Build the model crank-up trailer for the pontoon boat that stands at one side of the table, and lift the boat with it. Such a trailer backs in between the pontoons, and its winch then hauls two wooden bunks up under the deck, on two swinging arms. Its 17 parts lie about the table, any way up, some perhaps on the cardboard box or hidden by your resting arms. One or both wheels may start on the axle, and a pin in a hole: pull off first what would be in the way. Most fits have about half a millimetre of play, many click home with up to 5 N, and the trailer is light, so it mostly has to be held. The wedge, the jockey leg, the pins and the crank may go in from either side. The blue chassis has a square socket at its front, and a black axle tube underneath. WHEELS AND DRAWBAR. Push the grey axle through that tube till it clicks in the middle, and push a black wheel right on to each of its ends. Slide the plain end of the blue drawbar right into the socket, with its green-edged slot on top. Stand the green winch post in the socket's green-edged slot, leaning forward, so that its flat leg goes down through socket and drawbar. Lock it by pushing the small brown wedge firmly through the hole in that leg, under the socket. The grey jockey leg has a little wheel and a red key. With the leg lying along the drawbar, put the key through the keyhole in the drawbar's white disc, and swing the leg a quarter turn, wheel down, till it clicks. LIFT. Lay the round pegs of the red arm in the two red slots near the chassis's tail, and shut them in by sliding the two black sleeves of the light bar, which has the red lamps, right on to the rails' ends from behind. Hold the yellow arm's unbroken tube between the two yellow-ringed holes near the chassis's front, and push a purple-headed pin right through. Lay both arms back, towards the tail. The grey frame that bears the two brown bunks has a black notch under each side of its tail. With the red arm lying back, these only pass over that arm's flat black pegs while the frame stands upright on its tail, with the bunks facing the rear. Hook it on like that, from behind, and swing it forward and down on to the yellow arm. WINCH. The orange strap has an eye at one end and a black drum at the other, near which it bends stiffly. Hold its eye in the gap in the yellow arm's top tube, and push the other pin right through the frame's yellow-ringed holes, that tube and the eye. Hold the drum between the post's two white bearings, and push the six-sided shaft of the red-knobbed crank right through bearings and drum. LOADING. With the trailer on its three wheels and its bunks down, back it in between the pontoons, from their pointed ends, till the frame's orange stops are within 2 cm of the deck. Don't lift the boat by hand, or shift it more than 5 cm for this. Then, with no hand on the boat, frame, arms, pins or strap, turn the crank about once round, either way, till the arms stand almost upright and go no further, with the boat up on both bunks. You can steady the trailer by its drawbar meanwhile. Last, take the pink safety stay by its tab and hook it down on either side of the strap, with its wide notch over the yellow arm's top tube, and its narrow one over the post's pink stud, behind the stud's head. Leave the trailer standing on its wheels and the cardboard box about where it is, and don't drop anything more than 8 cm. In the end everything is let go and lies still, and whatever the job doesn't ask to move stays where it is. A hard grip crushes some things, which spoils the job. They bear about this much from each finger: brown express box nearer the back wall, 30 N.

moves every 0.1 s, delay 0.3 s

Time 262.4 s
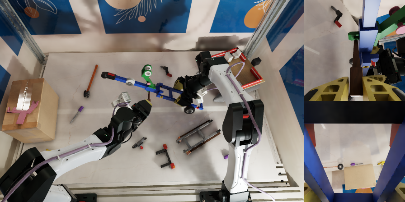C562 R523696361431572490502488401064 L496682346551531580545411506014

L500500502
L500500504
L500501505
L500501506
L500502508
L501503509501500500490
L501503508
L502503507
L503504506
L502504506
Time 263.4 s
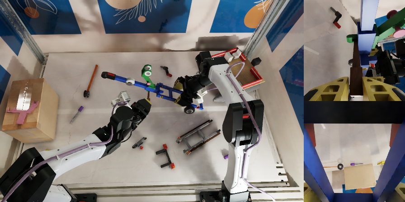C562 R523696361431572490502488401064 L496681347551531580544411506014

L502504506
L503504506
L502503505
L502502503
hold
hold
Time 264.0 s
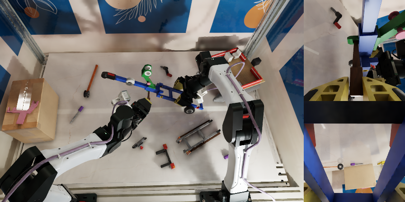C562 R523696361431572490502488401064 L496682348551531580544411506014

hold
hold
hold
L500501504
R499500499 L499501508499501499490
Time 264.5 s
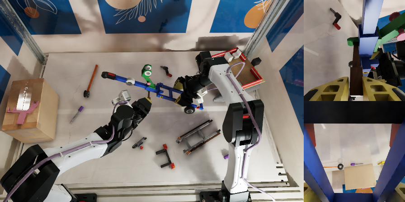C562 R523696361431572490501488401064 L496682349551530580544410505014

R498500498 L499500511
R498500497 L499500512
L500500511
R500498500 L500499511
R499497499501499500490 L498497509501499500490
R497496496501497500490 L496496507502497500490
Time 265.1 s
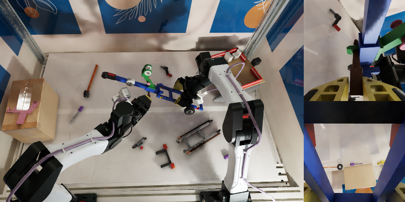C562 R523696360431571489502487401064 L496682352552530580544410506014

R496496492500496500490 L495495507502496500490
R495496490499496500490 L493494508502496500490
R494496488499495500490 L493493509502495499490
R494495486499494501490 L491493510503495499490
R494495486499494501490 L492493510503495499490
R494495487499494501490 L492493510503495499490
R494495486499494501490 L492493510503495499490
R494495486499494501490 L492493510503495499490
R494495487499495501490 L492493510503495499490
R495495487498495501490 L492493509502495499490
R495496487499495501490 L492493509502495499490
R495496487499495501490 L492493509502495499490
R495496487498495500490 L492493509502495499490
R495496487498495501490 L492493509502495499490
R495496487498495501490 L492493509502495499490
R495496487499495501490 L492493509502495499490
R495495487499495501490 L492493509502495499490
R495496487498495500490 L492493509502495499490
R495496487498495500490 L492493509502495499490
R498497491499497500490 L496495505502497500490
R500498495499499500490 L499497502501499500490
R502500498500500500490 L501499500500500500490
R503501501500501499490 L503501497500501500490
R503501501 L503501497
R502501501 L503500498
R502501501 L503501498
R503501501 L503501498
R503501501 L503501498500501500514
R502501501 L503501498500501500512
R502501501 L502501498500501500510
R502501504 L501502496
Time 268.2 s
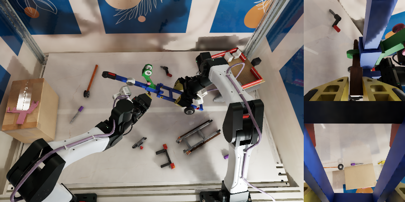C562 R523696360431571490501487401064 L496683354553531579544410505014

R502501505 L501503496
R502501505 L501504496
R502501505 L497501491
R502501505 L493499487
R502501505 L490498484
R502500505 L489498484
R502500504 L489498484
